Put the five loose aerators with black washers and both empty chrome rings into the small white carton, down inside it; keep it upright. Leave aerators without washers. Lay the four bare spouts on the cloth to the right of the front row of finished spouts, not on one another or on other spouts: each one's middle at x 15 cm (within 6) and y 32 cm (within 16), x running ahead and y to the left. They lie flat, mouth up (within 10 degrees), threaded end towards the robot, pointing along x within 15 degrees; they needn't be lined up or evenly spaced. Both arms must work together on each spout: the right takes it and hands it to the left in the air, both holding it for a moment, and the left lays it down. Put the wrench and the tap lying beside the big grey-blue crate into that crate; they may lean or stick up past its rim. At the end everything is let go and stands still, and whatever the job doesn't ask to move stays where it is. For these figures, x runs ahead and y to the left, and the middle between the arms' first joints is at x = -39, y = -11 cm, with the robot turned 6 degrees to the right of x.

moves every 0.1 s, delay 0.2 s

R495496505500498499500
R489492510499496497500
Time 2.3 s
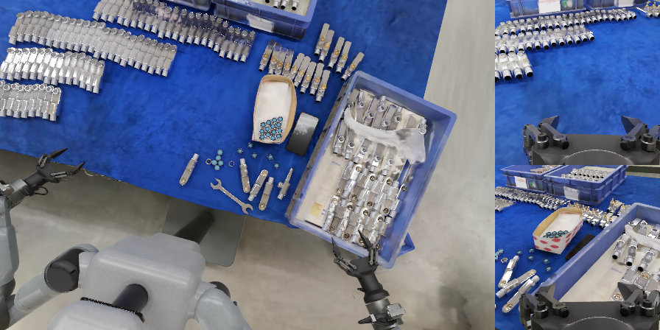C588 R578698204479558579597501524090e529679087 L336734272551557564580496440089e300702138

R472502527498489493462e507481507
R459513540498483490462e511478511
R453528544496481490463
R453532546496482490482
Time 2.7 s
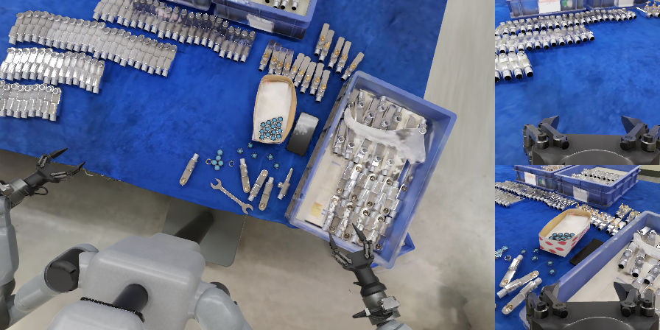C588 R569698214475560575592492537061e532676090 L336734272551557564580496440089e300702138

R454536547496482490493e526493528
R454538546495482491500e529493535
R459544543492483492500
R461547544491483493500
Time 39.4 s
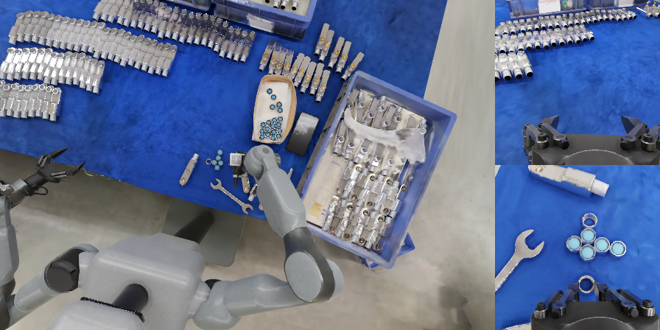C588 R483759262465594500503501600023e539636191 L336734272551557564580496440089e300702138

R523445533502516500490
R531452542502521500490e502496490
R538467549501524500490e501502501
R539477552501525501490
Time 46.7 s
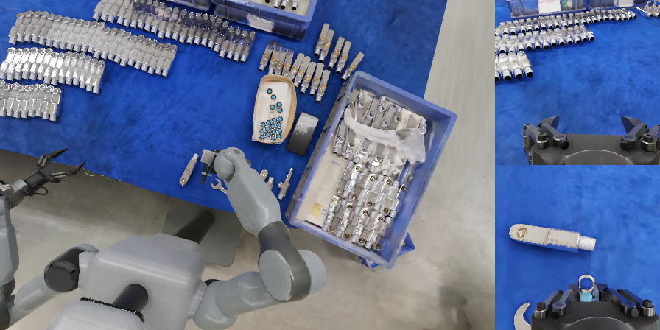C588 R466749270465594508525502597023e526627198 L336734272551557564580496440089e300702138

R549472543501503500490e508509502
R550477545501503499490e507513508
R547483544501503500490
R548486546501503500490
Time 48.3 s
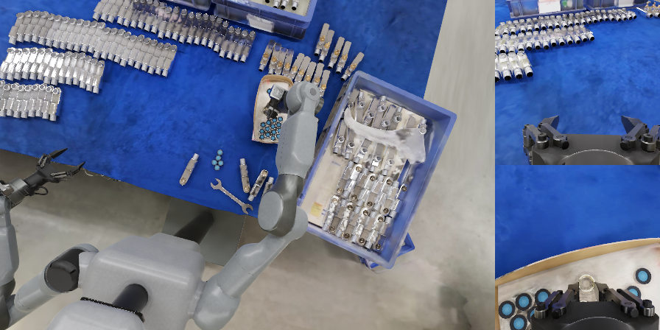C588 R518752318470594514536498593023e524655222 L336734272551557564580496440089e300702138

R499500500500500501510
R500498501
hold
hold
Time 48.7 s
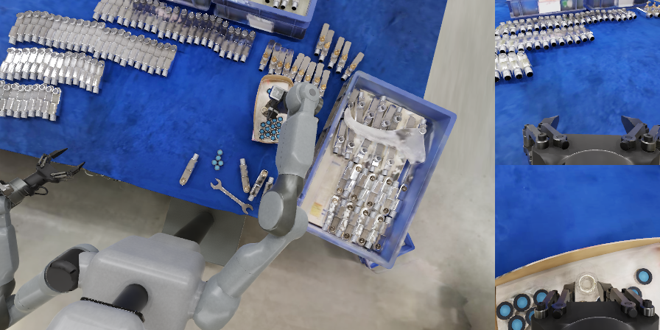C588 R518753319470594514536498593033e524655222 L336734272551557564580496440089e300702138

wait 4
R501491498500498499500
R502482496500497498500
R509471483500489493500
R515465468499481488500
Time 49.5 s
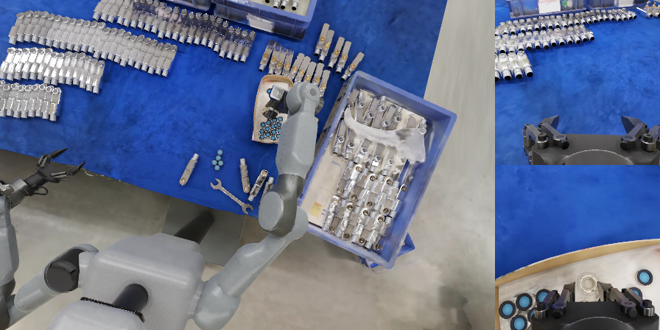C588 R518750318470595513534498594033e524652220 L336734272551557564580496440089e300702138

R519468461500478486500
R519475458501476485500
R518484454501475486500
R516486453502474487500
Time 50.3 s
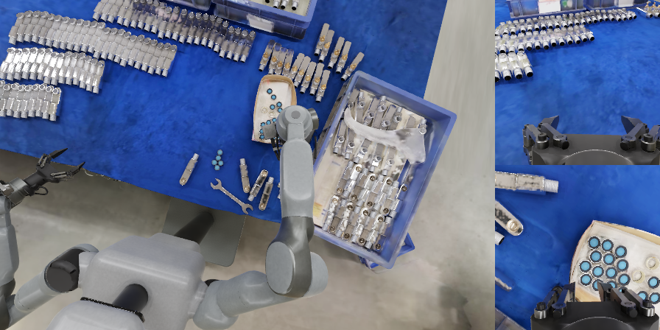C588 R534736282505600507458496591033e529626192 L336734272551557564580496440089e300702138

R509502449502474491500
R507504450502473492500e529507439
R505508450502473492500e534519436
R502511452503474493500
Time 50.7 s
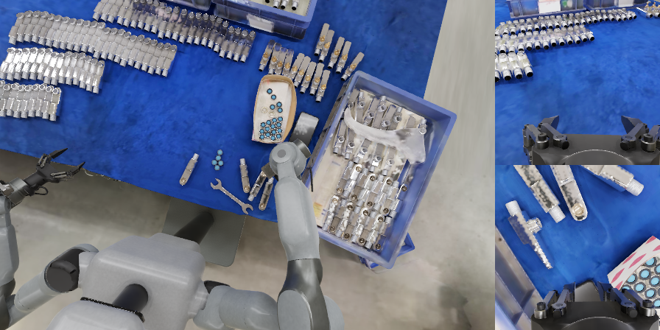C588 R539737264516598512429503570033e535623173 L336734272551557564580496440089e300702138

R500515457502477495500
R500517463502479496500
R500516478502486497500
R497514490502493500500
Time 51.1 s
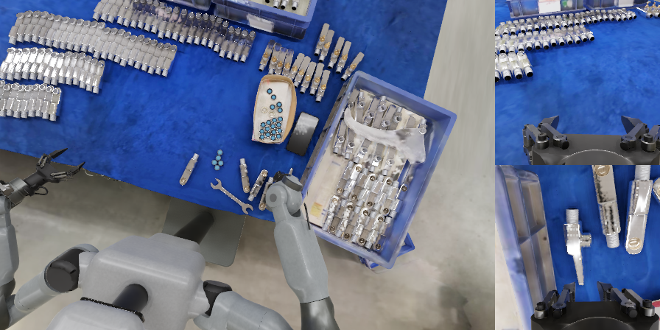C588 R542742247522595521409512540033e546632152 L336734272551557564580496440089e300702138

R499507496
R498503498
hold
hold
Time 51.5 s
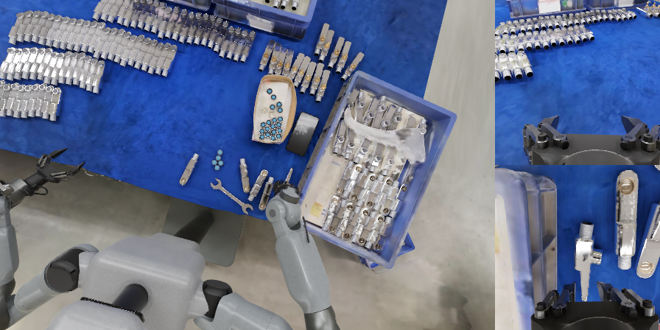C588 R541746244521595523407512535033e550640145 L336734272551557564580496440089e300702138

hold
R502511502500499499500
R504522504
R503531503498500500500
R505532505e504505521
R505525504
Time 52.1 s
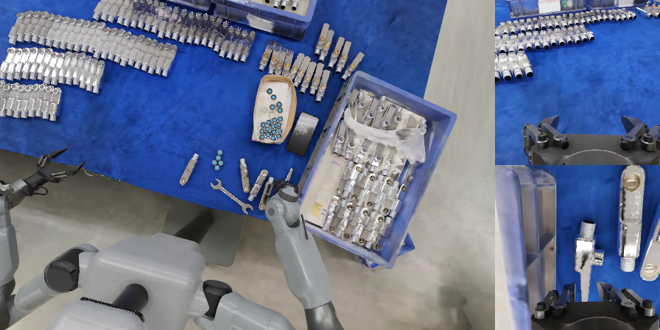C588 R543752246522595524407513534033e551642148 L336734272551557564580496440089e300702138

R504516501
R502507501500500500467
R502504501500500500467
R501502501500500500478e496491505
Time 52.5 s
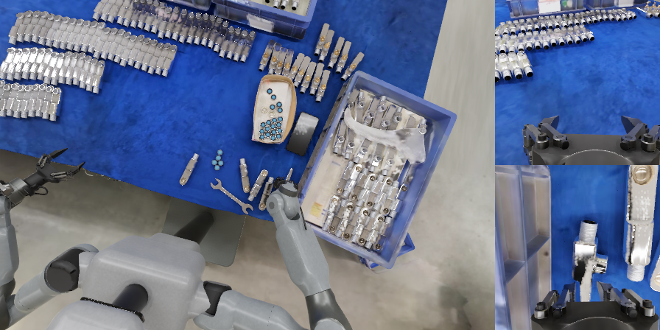C588 R544759247522595523407513533020e552643153 L336734272551557564580496440089e300702138

R501502500500500500484e495491505
R502502497499500499484
R502501497499500499484
R501502498
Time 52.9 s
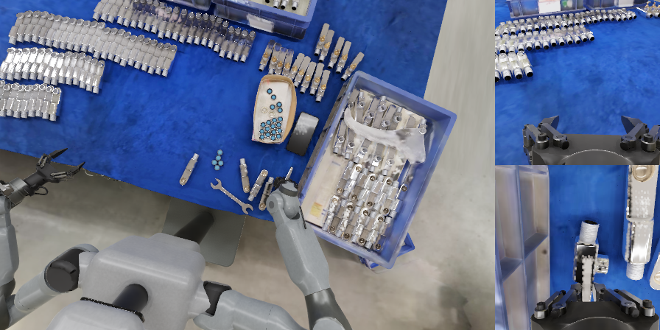C588 R544759248521595524407513533017e551641153 L336734272551557564580496440089e300702138

R501502498
R501502498
R501502498
R501501498
R501501498
R501492498
R501483499
R502459504500503499490
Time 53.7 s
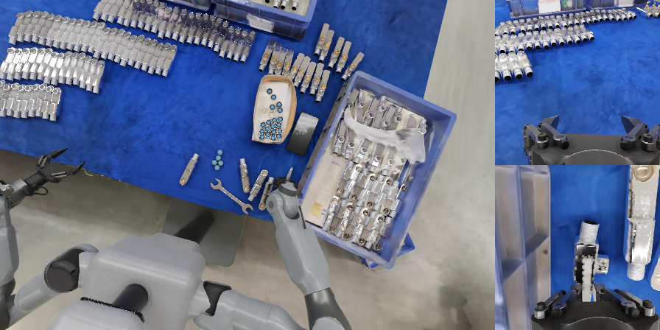C588 R544759246522595522407514533017e550639153 L336734272551557564580496440089e300702138

R504440507500506497490
R510427515500510494490
R511425516498513492490
R518427517496518490490
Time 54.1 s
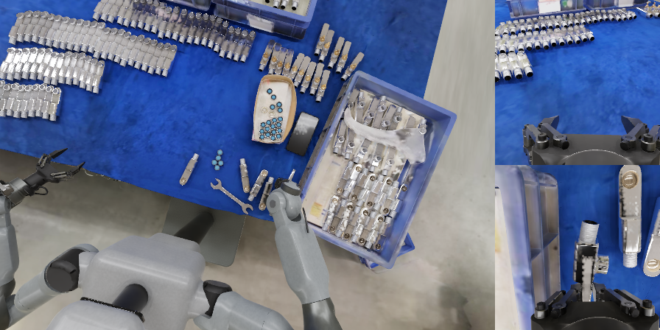C588 R545738246526596514412517544017e539626156 L336734272551557564580496440089e300702138

R523429517495523490490
R540448511497523493490e471479528
R553465506500521495490e494498517
R555501494506513502490
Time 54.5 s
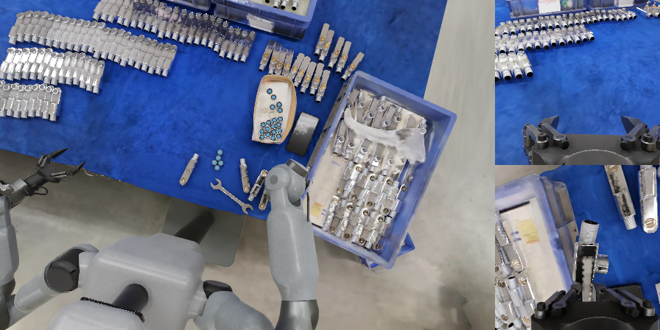C588 R557715249537593498432528568017e529615161 L336734272551557564580496440089e300702138

R554524488511503504490
R542546482512499507490
R530555486511497508490e559572447
R516556491508498507490e550572461
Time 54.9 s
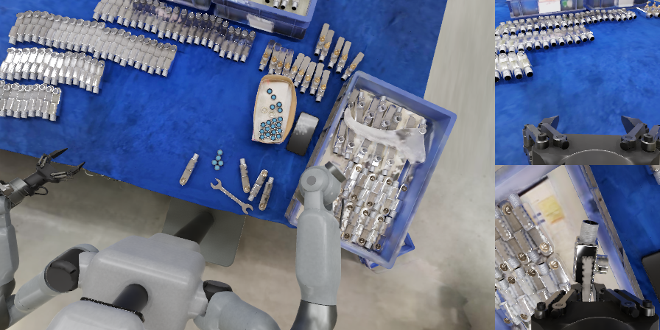C588 R577723245535593507435519574017e537624155 L336734272551557564580496440089e300702138

R505554497507499506490
R499537501504499503490
R498523501502499502490
R499511503e508520496
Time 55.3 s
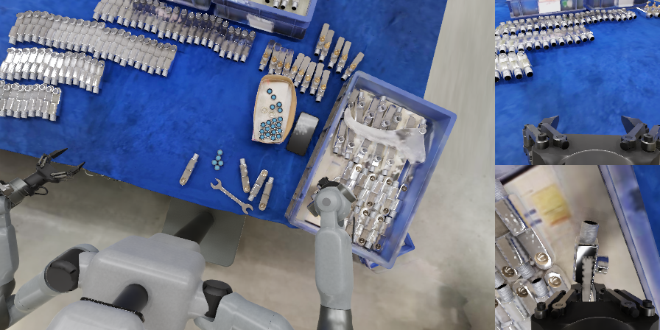C588 R582743242529595514433510573017e552644144 L336734272551557564580496440089e300702138

R499507502e507518496
R497502504501500501516
R499499503501500500516
R500498503501500500514
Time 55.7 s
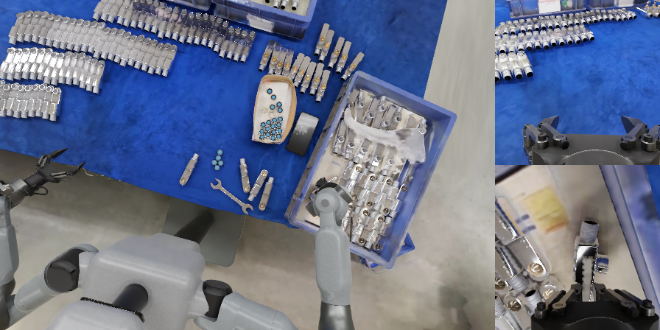C588 R582747242529595515432509573018e554650142 L336734272551557564580496440089e300702138

R500498503501500500505
R500498503
R500498502
hold
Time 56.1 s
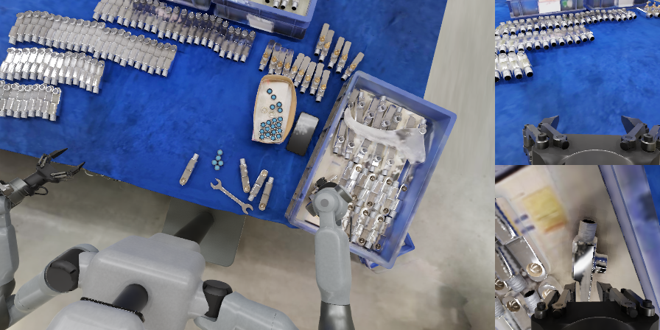C588 R582747242529595515432509573032e554650142 L336734272551557564580496440089e300702138

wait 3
R499490500
R498481500
R491461498500499499505
R482446495500499499505e488479487
R466446491501497498505e485478481
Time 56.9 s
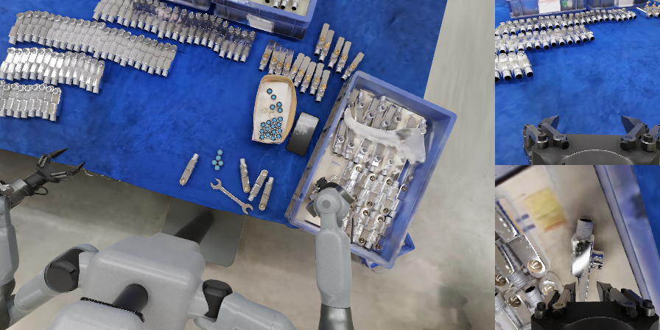C588 R579737241528595515432508573034e552646139 L336734272551557564580496440089e300702138

R451455488501495498500
R441475483500491500500
R438490481499489500500
R436508479497486502500e490493483
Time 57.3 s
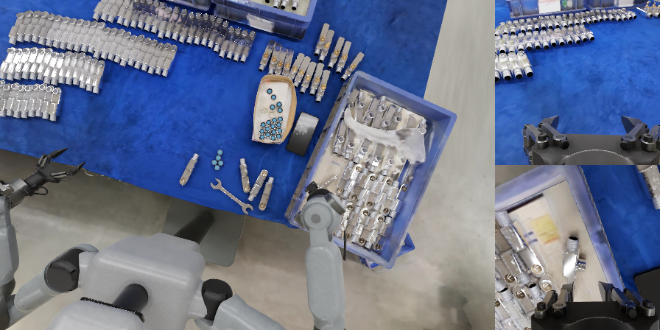C588 R558723236526595518426508567037e547639133 L336734272551557564580496440089e300702138

R438517479496484503500e495499488
R441528479495482505500
R442535480495480506500
R451539484495483505500
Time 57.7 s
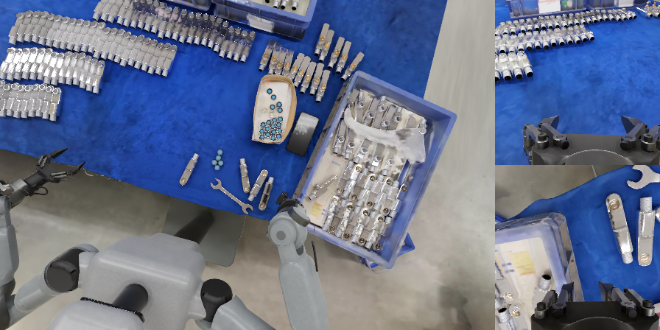C588 R533731228517597518412507547037e546640130 L336734272551557564580496440089e300702138

R458539487495485505500
R473531491496490504500
R485522494497495502500
R494511497e502501507
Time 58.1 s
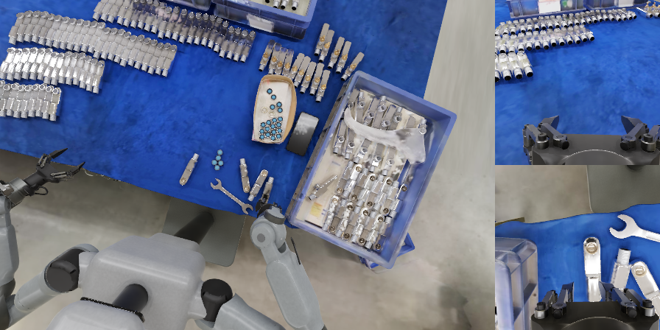C588 R520743225510598515405504532037e550646132 L336734272551557564580496440089e300702138

R497505498
R500501498
hold
hold
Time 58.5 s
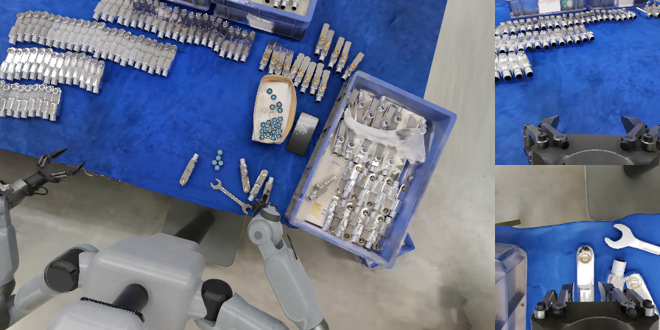C588 R519746224509599514405504530037e552648135 L336734272551557564580496440089e300702138

R500512499
R499523500499500501500
R497532499
R499534501
R498526501
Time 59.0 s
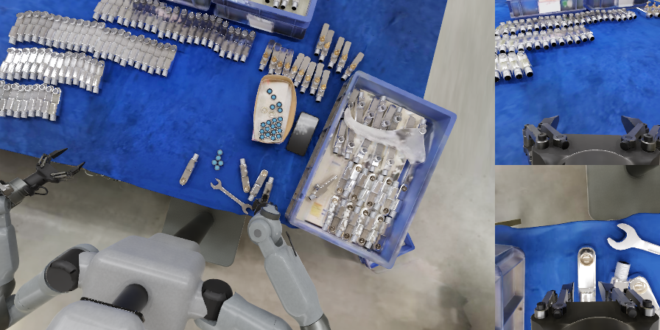C588 R520753225509599514405505530037e554651136 L336734272551557564580496440089e300702138

R498517499
R500509500500500500463
R500504500500501500463
R499502499499500500473e499496503
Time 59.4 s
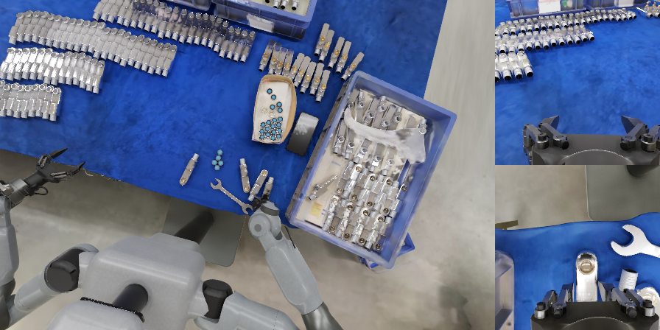C588 R520761225509599514405504530028e556656139 L336734272551557564580496440089e300702138

R499502498499500500472
R499502498499500501472
R499502498
R499502498
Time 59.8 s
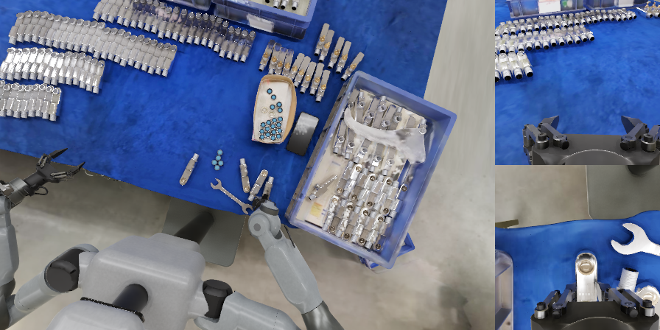C588 R520761226509599514405504530029e556656140 L336734272551557564580496440089e300702138

R499502498
R499502498
R499502498
R498493499 L501495499
R497485500500499500490 L502489498500502500500
R488470513506493498490 L515484500502508499500e491477506
R476460523511488497490 L526482503504512499500e486472512
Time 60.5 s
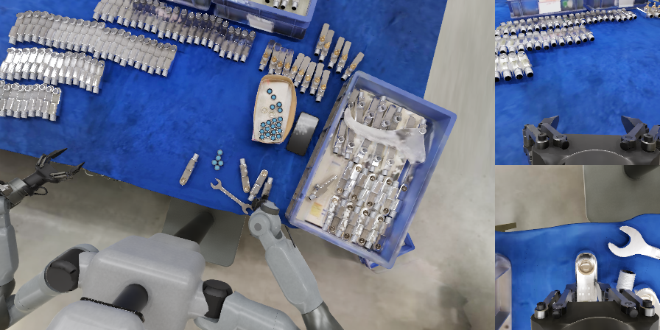C588 R518759225507599513405503530029e556655140 L336731271552557564579496439089e299701139

R463465531514482498490 L533489505503514499470
R456473536516478498490 L538492506503516498470
R452484535514476500490 L539495507503516499477
R451489533511475501490 L539496508503515499492e484486534
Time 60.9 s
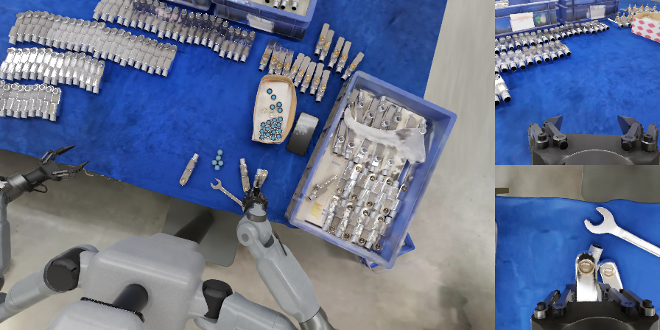C588 R505745238505594534400503507029e555651142 L350726273566552554565498424064e294694146

R453493531508475501490e497485531 L540497508502515499500e484484537
R455495532506474501490 L538500507501514500500
R459497531504473500490 L539498507501514500500
R460498531502474500490 L540499507500514500500
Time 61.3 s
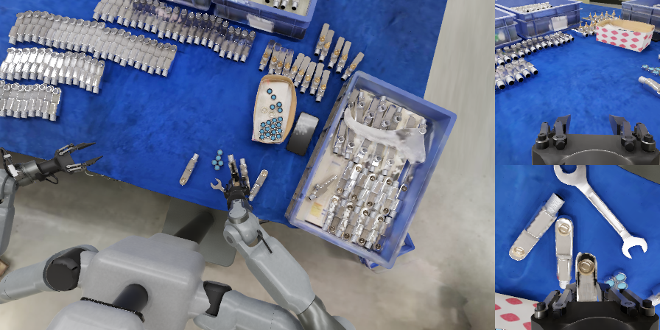C588 R484740253487588546405502469029e554648153 L366724276577550541547501412057e288690162

R462498529500474500490e480470549 L539498508500513501500
R464497529499473499490e473466551 L539498508499512501500
R468497529498473496490 L539498507499512502500
R467497529498474495490 L539499508499511503500
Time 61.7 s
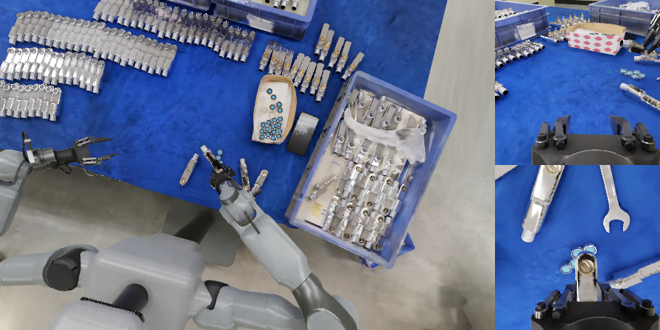C588 R465738265467587536428501430029e547639174 L385723279583551523526501404057e285688184

R467497529498474494490 L539498508500511503500
R467497527497474493490e446470553 L539497508500511504500
R468496527498474492490e438469550 L538498508499510505500
R472497526499474490490 L539498508499510505500
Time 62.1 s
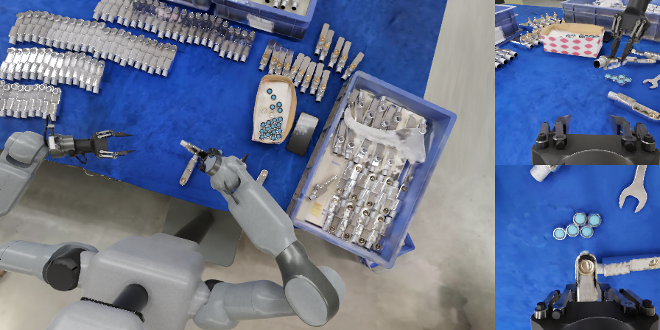C588 R451736275462591518460502408029e531630194 L402723282582556509510500401057e288684206

R474498523499477491490 L534499508500508504500
R475498521500480493490 L530499507500506504500
R482498515500486495490 L520501505500504503500
R488499510500492497490 L513501504
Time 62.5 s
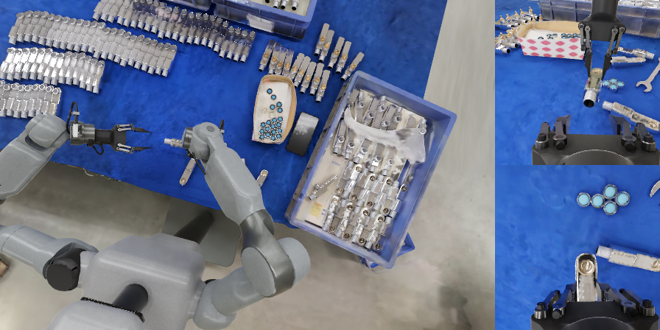C588 R442735282468595506490503401029e515625207 L414723284580561500500500400057e293682221

R494500506501496499490 L504501503
R497500503e502504503
Re504504502
hold
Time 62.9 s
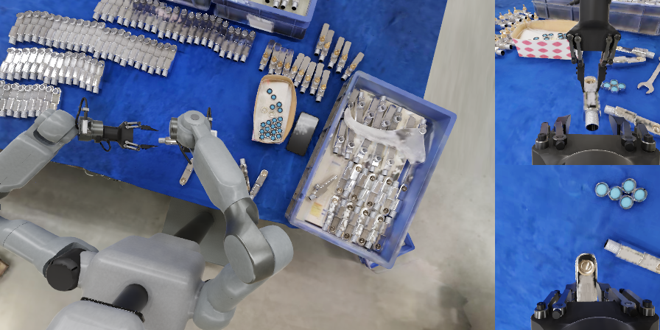C588 R439735284470595505498504400029e509625212 L418723285579561499498500400057e295681226

hold
hold
L507507499
L514514497
L519518494
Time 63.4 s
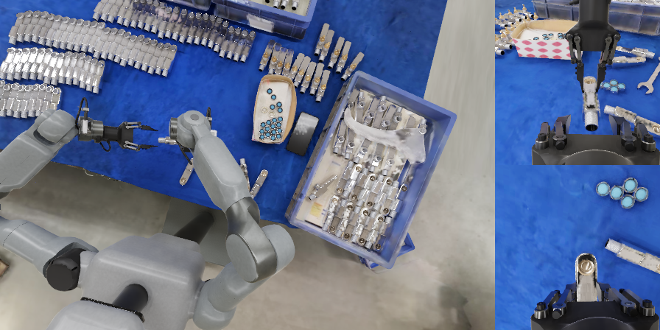C588 R439735284470595505497504400029e509626212 L418724285579561500499501400057e296681227

L521518496
L516513497
L510508497
L505503499500501500460
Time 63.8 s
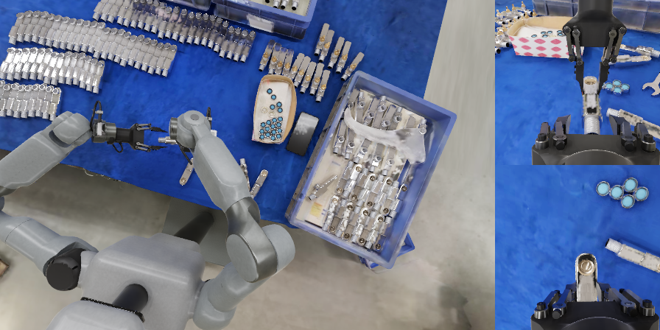C588 R439735284470595505497504400029e509626212 L426731284579561499499500400057e298681231

L503502498500501500460
L501501500500500500460
L500501500500500500473e500495500
L500501500500500500473e500495500
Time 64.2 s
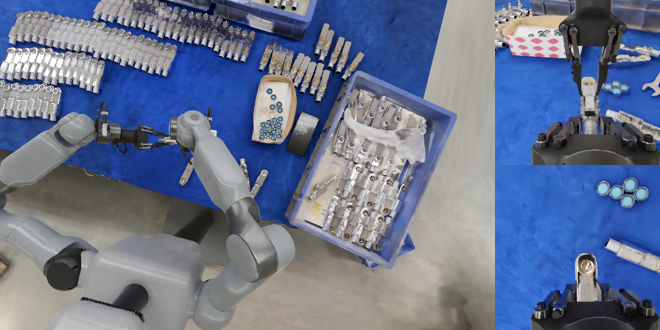C588 R439735284470595505497504400029e509626212 L427731284579561498498500400028e299681232

L500501500500500500473
hold
hold
R500499500500500500524
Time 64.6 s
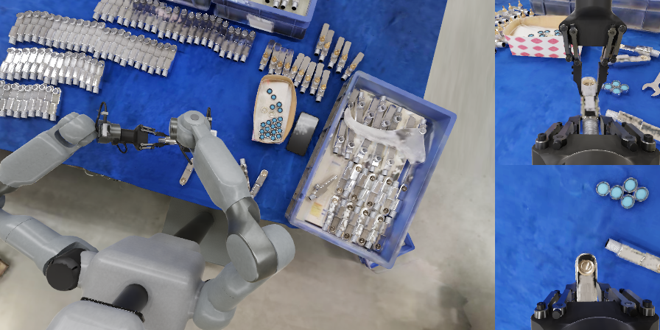C588 R439735284470595505497504400029e509626212 L427732284579561498498500400028e299680232

R500499500500500500524
R500499500500500500522
R500500500500500500507 L501497501
L501497501
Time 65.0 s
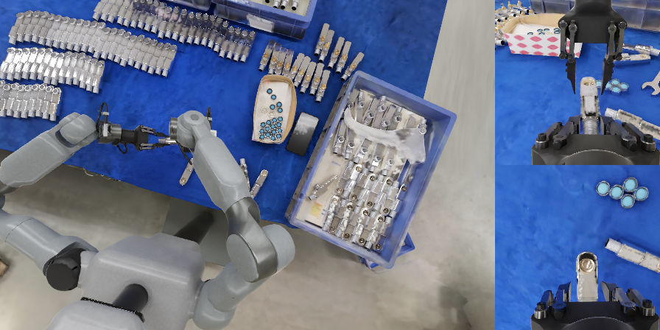C588 R439735284470595505497504400051e509626212 L427732284579561498498500400028e299680232

L500498500
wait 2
R504494498500503500500 L491499501500498500490
R507487496500506501500 L483500503500497500490
R518488490500515503500 L464503508500490499490
